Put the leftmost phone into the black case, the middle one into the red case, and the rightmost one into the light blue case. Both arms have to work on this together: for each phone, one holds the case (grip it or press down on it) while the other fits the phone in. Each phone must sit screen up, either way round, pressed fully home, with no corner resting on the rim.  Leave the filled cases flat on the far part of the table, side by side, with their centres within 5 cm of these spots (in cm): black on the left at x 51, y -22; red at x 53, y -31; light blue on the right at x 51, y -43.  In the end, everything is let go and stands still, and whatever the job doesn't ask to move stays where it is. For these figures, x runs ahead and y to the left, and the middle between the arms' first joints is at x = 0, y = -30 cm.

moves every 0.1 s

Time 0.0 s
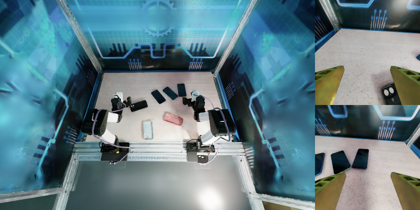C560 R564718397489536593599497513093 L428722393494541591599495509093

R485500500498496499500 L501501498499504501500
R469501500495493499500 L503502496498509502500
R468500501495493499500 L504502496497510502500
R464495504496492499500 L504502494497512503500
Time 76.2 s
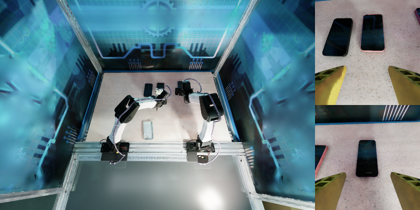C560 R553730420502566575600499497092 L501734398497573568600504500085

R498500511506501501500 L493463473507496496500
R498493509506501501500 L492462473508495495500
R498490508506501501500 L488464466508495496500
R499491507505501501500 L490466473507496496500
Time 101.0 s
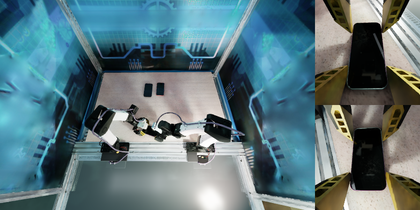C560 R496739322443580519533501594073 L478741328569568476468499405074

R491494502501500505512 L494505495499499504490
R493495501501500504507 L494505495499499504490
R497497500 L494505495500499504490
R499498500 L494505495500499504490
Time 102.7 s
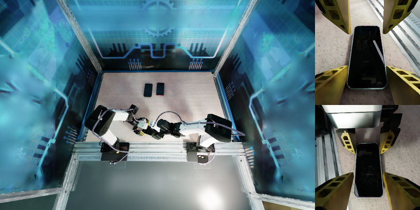C560 R491734324437575521533501594058 L478741328569568476468499405074

R519526493497500493490 L494505495500499504490
R516522493497500494490 L494505495500499504490
R512515494498500496490 L494505496500499504490
R511513495498500496490 L494505495500499504490
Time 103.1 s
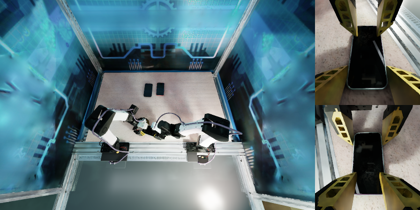C560 R493739323441578520533501594043 L478741328569568476468499405074

R513514495498500495492 L494505495500499504490
R515517495497500495500 L494505495499499504490
R517519493497500493500 L494505495500499504490
R519522492497500492500 L494505495500499504490
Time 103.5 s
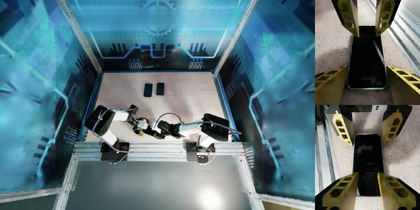C560 R493739323439577520533501594037 L478741328569568476468499405074

R521524491496500491500 L494505495500499504490
R522524492496500491500 L494505495499499504490
R523524491496500490500 L494505495499499504490
R524524491496500490500 L494505495500499504490
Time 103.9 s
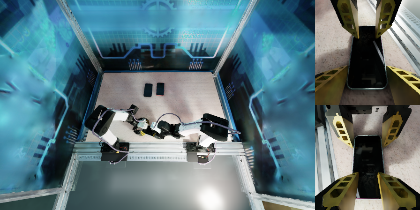C560 R492739324438576521533501594037 L478741328569568476468499405074

R524524491496500489500 L494505495500499504490
R525524491496500489500 L494505495500499504490
R524524491496500489500 L494505495499499504490
R525524491496500489500 L494505495499499504490
R525524491496500489500 L494505495499499504490
R525524491496500489500 L494505496500499504490
R520513493497500493500 L496503496499499503490
R515502494499500498500 L497502496499499501490
R510492495500500502500 L498500497499499499490
R506482496502500506500 L500498497499499497490
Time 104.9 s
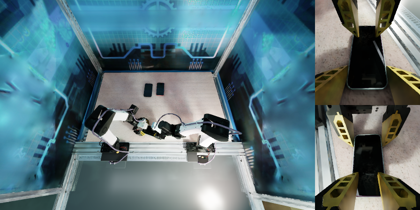C560 R493738323437575521533501594037 L478741328569568476468499405074

R511471495502500506500 L499499497
R519464492501500504500 L499499496
R527467489 L499499495
R539480485498500496525 L499487495498500497490
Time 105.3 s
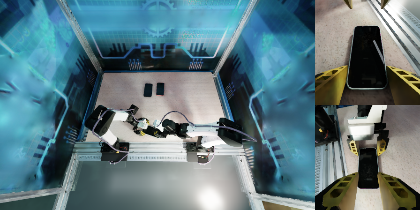C560 R494723323429566524533501594043 L478741328570568476469499405074

R549494481497500492525 L499475495497500495490
R544505483496500491513 L500473496498500494490
R544510483496500491522 L502458497497500491490
R542513483496500491522 L506446502498500487490
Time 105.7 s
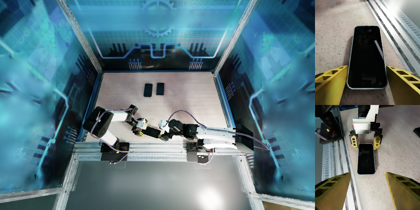C560 R503718320429567524533501594077 L476739327568568475470495405074

R545511482496500492512 L508434505499501484490
R537509485497500493500 L510440503499502483490
R534510487497500493510 L515446508499496484490
R533514487496500492510 L520451513498489485490
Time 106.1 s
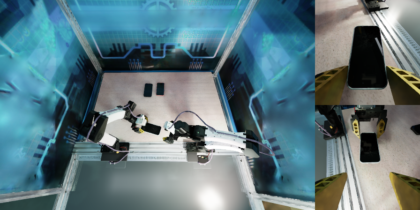C560 R511716317429567524532501595090 L477729330572565477473496404074

R528515489497500492506 L527457526499481486490
R521514491497500493500 L534462537501477486490
R515516493497500493500 L529470530502483487490
R513514495497501494500 L527475533503481490490
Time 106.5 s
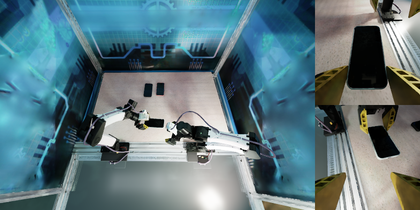C560 R515717316431569523532501595092 L484725337577563490493493400074

R511512495497501495500 L528477539505479491490
R510512496498501496500 L525477533506483491490
R510511496498501496500 L527478538506481491490
R510511496498501496500 L528479542507478491490
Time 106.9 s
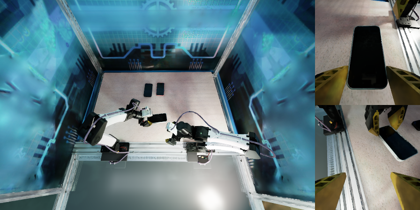C560 R515717315431569523532501595092 L489725345577564505513492401074

R510511496498501496500 L525478536507483491490
R510511496498501496500 L527474541509481491490
R510511497498501496500 L529470548510478491490
R509509498498501497500 L527468543511483491490
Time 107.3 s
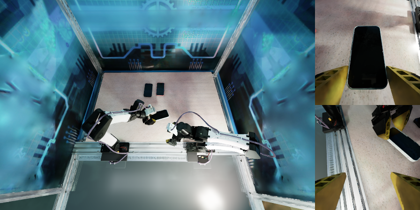C560 R516719315433571522532501595092 L494730352572568517532490406074

R506505499 L532462549513481489490
R504503499 L535457556514478488490
R503502499 L532457550514482488490
R503502499 L526455539514488488490
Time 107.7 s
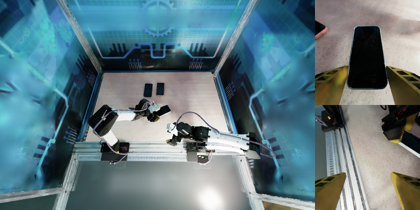C560 R517719315433571522532501595092 L499731360565569530548493413074

R503502500 L526455542514485488490
R503502500 L533457550514481489490
R503502500 L533456547514484488490
R503502499 L534455550515481488490
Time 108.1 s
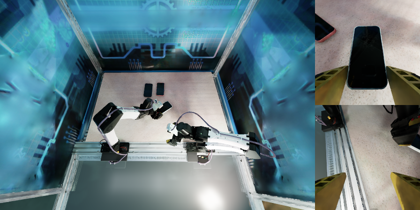C560 R517719315433571522532501595092 L503732367559570540560495420074

R503502499 L533454554515477488490
R502502499 L530454549514481488490
R502502500 L524453537513487488490
R502502500 L523454540513484488490
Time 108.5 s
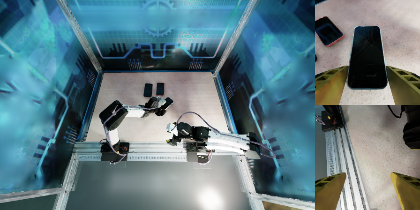C560 R517719315433571522532501595092 L508732376551569551572498431074

R502502500 L530457548513479490490
R502502499 L529458544512482490490
R502502499 L528459544511480491490
R502502499 L524461547510476492490
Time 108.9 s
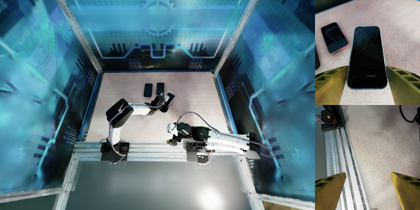C560 R517720314434572522532501595092 L514731384543567560581500441074

L521463542510480492490
L521464543510478492490
L521465543509475493490
L520464539509479493490
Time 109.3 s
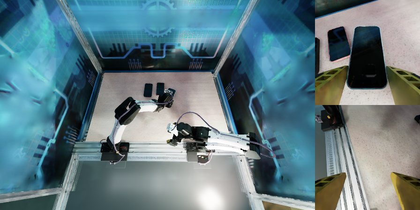C560 R517720314434572522532501595092 L522731396528566569592502461074

L519464540509477493490
L517466541508475495490
L515466537509479494490
L512472534508477495490
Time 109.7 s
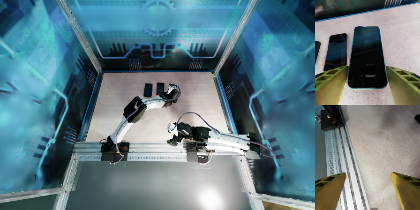C560 R518720314434572522533501595092 L528730406515565575598502478074

L508477531507474497490
L512487533505477497490
L507498526501483498490
L497503515498488499490
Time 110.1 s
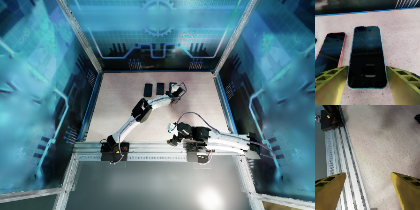C560 R518720314434572522533501595092 L534735414503566575600501495074

L494501510498492499490
L494497506499495499490
L496492507500497498490
L496496506499498499490
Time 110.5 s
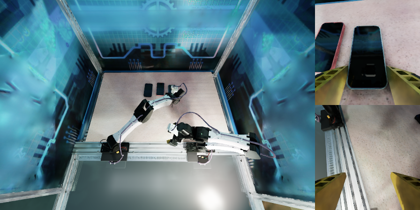C560 R518720314434572522533501595092 L533740413499570572600503498074

L495503504498498500490
L494511502495499501490
L492520500493499503490
L491519500493500503490
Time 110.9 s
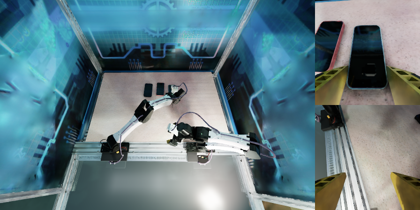C560 R518720314434572522533501595092 L533741413499570571600502500074

L490518499493500504490
L490517499494501504514
L490517499494501504512
L491516499494501504511
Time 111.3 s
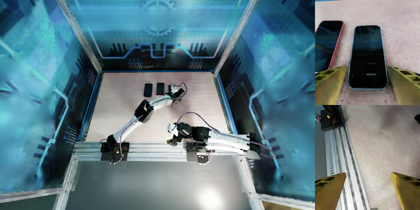C560 R518720314434572522533501595092 L533741413498570571600501501084

L491517498494502504500
L491516499494502504500
L491517499494502504500
L492508501497501503500
L494499504499501501500
L496484500502500500500
L497470496504500499500
L497468495504500499500
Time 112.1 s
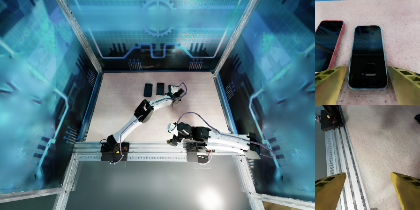C560 R518720314434572522533501595092 L533741413499570572600500501084

L496456489504500500500
L498445485504500499500
L499437482504500499500
L500432484506499497500
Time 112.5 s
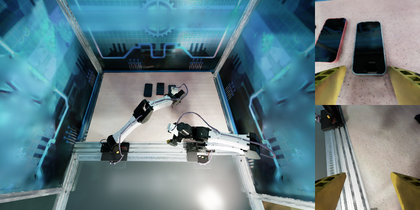C560 R518720314434572522533501595092 L533738407498571570600504499084

L499437493507498496500
L496443495506497497508
L494450495506497497508
L494451494505498497505
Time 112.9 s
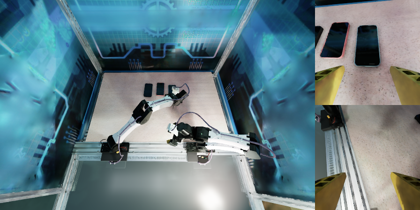C560 R518720314434572522533501595092 L533733403497571570600504499092

L495448496506498496500
L498446497507498495500
L499448496507498496500
L497451496506498496500
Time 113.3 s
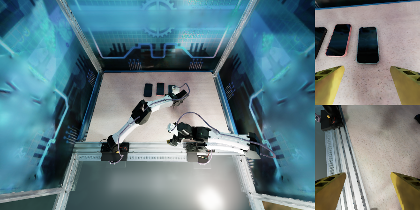C560 R518720314434572522533501595092 L533729401498571570600503500092

L496453496506498497500
L495453498506498496500
L495454500506498496500
L495456502506498496500
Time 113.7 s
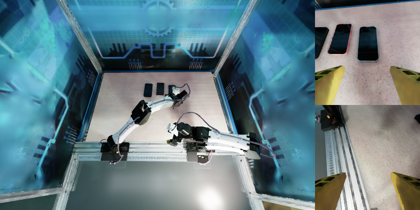C560 R518720314434572522533501595092 L533728399498571570600504500092

L496457503506498496500
L496459503506498496500
L496458503506498496500
L497458503506498496500
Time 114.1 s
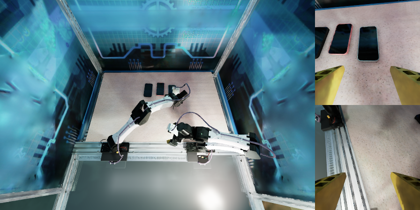C560 R518720314434572522533501595092 L533728399497571570600504500092

L497458503506498496500
L497458504506498496500
L498457504507498495500
L498457505507498495500
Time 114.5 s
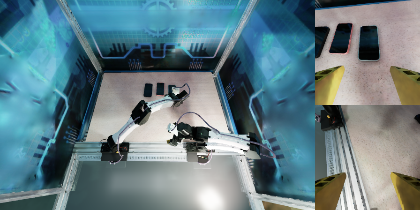C560 R518720314434572522533501595092 L532728399497572570600505500092

L499457505507498495500
L499457504507499495500
L499457504507499495500
L499457504507499495500
L499457505507499495500
L499456505507499495500
L500459505507499495500
L500465504506499496500
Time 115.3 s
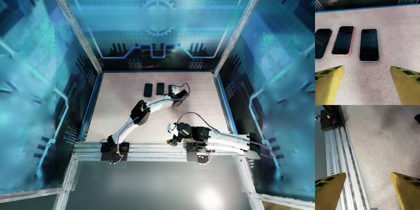C560 R518720314434572522533501595092 L532725399497570571600504501092

L499468504505499496500
L500469503505499496500
L500469503505499496500
L500469503505499496500
L500469503505499496500
L500469503505499496500
L500471503504499497500
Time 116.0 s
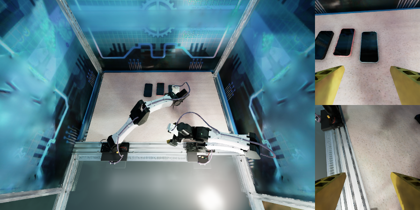C560 R518720314434572522533501595092 L532721400498569573600502501092

L500479502503500498500
L500490502
L500497501
hold
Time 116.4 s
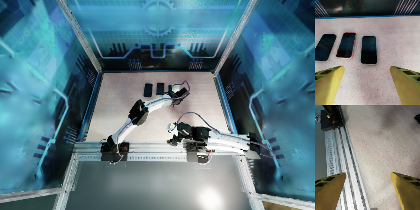C560 R518720314434572522533501595092 L532717400498567574600501502092

hold
hold
hold
hold
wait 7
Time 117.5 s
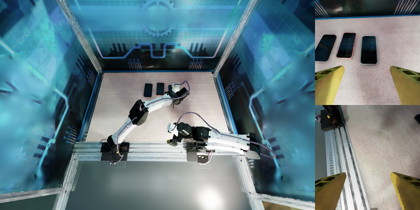C560 R518720314434572522533501595092 L532717400498567574600501501092

done
